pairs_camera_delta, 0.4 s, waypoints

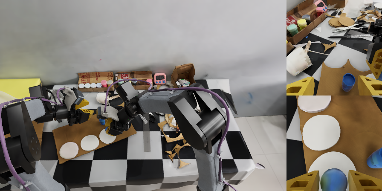R -145 135 758, -72 55 42, -18 -74 65, 27. L -225 50 754, 78 -11 61, 52 66 -55, 45. Camera 723, 0 -66 -75

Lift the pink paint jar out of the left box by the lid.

R: position x=+0 y=+18 z=+21 rotation rx=-0.5 ry=+0.1 rz=+0.3 grip=-11 | L: position x=+0 y=-58 z=+24 rotation rx=-6.7 ry=-8.6 rz=+1.1 grip=+1
